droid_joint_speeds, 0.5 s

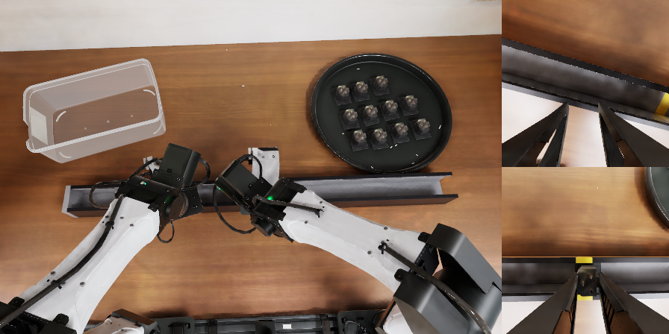R joints 49 101 63 -34 23 45, 292 -10 76, 48 -3 -87, -1 -100 3, 29. L joints -22 83 48 -43 -10 -36, 265 179 72, 25 8 -97, 29 -96 -1, 39. Camera 66 24 792, 36 -1 -93, -4 -100 -1

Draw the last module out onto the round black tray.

[-0.22, -0.30, -0.30, 0.09, -0.06, -0.30, 0.72, 0.00, 0.00, 0.00, -0.01, 0.01, 0.00, 0.58]
